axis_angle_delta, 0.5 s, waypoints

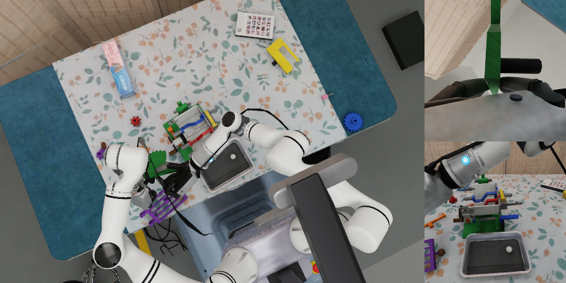R 357 225 214, 63 77 4, -58 51 -64, 7, tips -11 80 127, -9 113 133, -17 87 82, -34 86 77, -53 91 74. L 366 259 239, 51 -39 -77, -58 50 -64, 19, tips -5 73 133, -4 117 140, 7 85 85, 25 87 81, 44 93 78. Camera 255 77 1385, 10 -5 -99, -44 -90 0

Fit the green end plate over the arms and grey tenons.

right position: 0.2 0.1 0.1; rotation: 0.58 -0.39 -0.72 0.3; gripper: 0.0; middle: 0.0 0.0 0.0
left position: -1.4 1.1 1.9; rotation: -0.27 0.96 -0.10 0.2; gripper: 2.5; thumb: 0.0 0.0 0.0; index: 0.0 0.0 0.0; middle: 0.0 0.0 0.0; little: 0.0 0.0 0.0
